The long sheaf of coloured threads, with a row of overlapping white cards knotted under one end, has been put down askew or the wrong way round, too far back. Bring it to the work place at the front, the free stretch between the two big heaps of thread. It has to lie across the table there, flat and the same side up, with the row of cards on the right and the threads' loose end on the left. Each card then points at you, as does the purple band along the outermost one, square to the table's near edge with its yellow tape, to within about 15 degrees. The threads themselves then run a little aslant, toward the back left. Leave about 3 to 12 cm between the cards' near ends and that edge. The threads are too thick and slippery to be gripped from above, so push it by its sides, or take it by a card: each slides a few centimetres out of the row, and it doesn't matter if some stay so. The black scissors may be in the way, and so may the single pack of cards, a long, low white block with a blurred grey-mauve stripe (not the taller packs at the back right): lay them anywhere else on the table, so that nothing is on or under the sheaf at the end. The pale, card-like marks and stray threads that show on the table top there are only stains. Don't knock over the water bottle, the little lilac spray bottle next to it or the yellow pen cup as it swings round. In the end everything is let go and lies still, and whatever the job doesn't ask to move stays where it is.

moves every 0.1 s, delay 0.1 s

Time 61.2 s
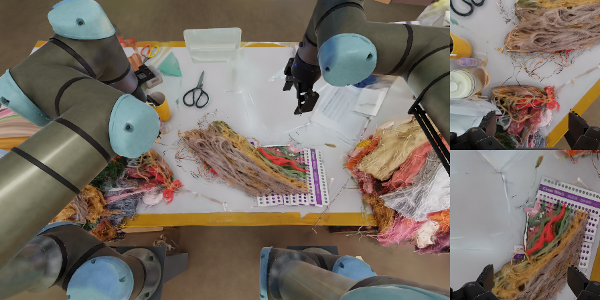C564 R554631353500600500522500402087 L448632330500600500568500426087

hold
hold
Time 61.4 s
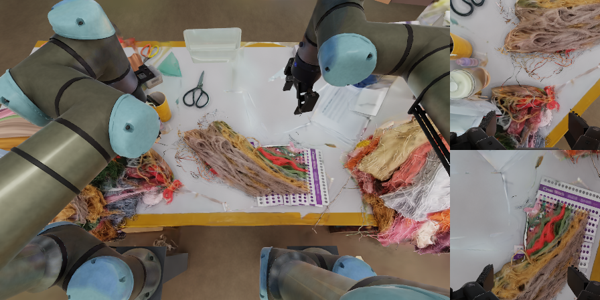C564 R554631353500600500522500402087 L448632330500600500568500426087

hold
hold
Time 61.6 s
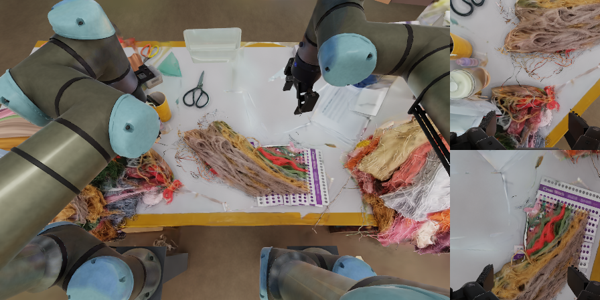C564 R554631353500600500522500402087 L448632330500600500568500426087

done
